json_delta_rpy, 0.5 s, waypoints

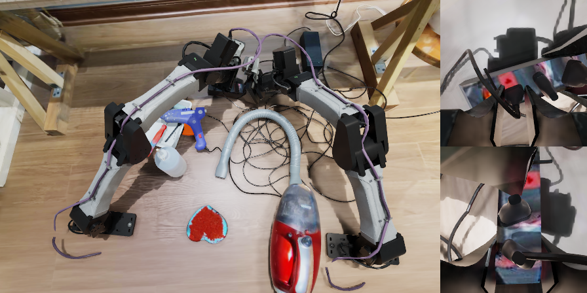R 506 -17 19, 10 89 -45, 99 -11 0, 44. L 513 43 60, 58 -25 -78, -40 -92 0, 24. Camera 58 -3 720, 31 7 -95, 9 -99 -4

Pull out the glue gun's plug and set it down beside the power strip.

{"right": {"position": {"x": -12.0, "y": -13.2, "z": -26.9}, "rotation": {"roll": -1.7, "pitch": 1.4, "yaw": -1.1}, "grip": 0.00}, "left": {"position": {"x": 45.9, "y": -23.4, "z": 242.0}, "rotation": {"roll": -17.4, "pitch": -23.4, "yaw": 4.8}, "grip": 0.00}}
